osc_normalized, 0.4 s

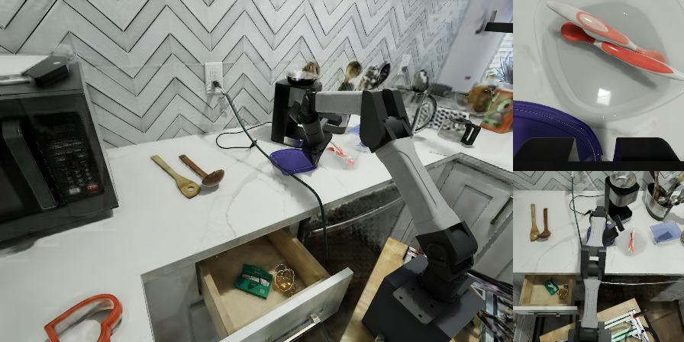R 496 -92 18, 7 -52 -85, -97 -24 7, 7. Camera -73 503 474, 72 -44 -53, -49 -87 5

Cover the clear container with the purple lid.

[0.036, 0.042, 0.281, -0.008, -0.151, 0.000, 1.00]
